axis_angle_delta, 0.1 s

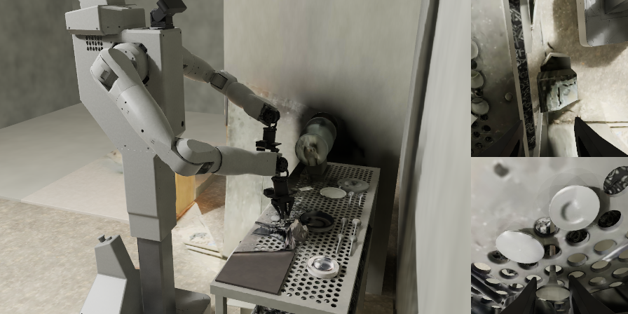R 600 -12 25, 20 -16 -97, 65 76 1, 28. L 453 272 137, -3 -18 -98, -99 14 1, 44. Base. Head 0 52. Camera 890 -1572 849, -29 90 -34, 95 30 0

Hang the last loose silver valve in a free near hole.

right position: 0.0 0.0 -0.2; gripper: 2.4
left rotation: 0.00 0.73 0.68 0.1; gripper: 4.4
base: 0.0 0.0 0.0
